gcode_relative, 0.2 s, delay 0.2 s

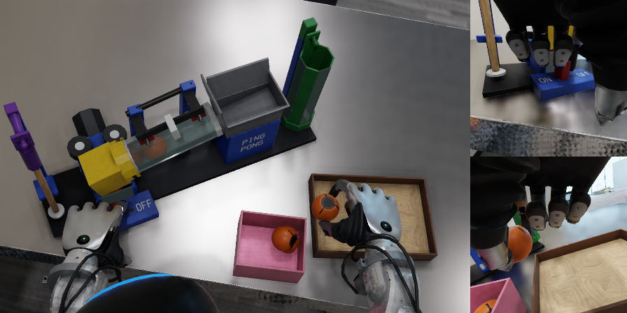R 229 -294 93, 50 49 -72, -78 62 -12, 37, tips 9 -78 139, 10 -131 137, 15 -88 86, 26 -93 78, 38 -100 70. L 306 -3 26, -2 -41 -91, 97 -24 9, 64, tips -3 65 132, -2 152 131, 11 95 81, 26 99 78, 41 103 69. Camera 2 12 865, 40 -24 -89, -34 -94 9

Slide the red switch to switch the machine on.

T1 G91 G1 X-3.3 Y22.4 Z-0.2 A-0.2 B-0.1 C6.8 S0.0
T2 G91 G1 X0.1 Y0.4 Z0.1 A0.0 B0.0 C0.0 S66.1
